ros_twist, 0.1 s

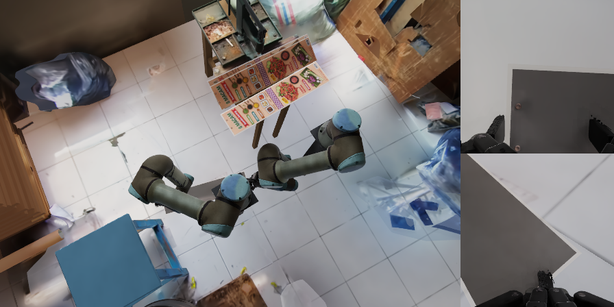R 126 91 15, 53 37 -77, 57 -82 0, 0. L 263 604 9, 0 -5 -100, -22 -97 5, 88. Camera -208 429 2247, 24 -14 -96, -52 -86 0

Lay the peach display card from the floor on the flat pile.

right_twist: {linear: {x: 0.000, y: 0.000, z: 0.000}, angular: {x: 0.00, y: 0.00, z: 0.00}}
right_gripper: {position: 0.000}
left_twist: {linear: {x: -0.005, y: -0.003, z: -0.012}, angular: {x: 0.00, y: 0.00, z: 0.00}}
left_gripper: {position: 0.088}
